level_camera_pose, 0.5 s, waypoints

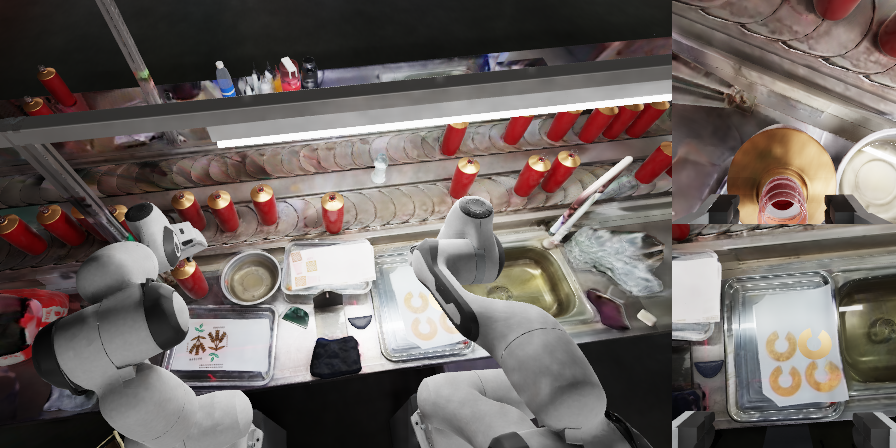R 272 941 463, -2 100 1, 100 2 4, 78. L -497 1069 543, 0 100 0, 87 0 50, 47. Camera 1247, -1 84 54, 100 1 0
R568735366498600501600502504078 L376767386500600500587500550047

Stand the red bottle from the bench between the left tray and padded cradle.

L376767386501600500587500550000
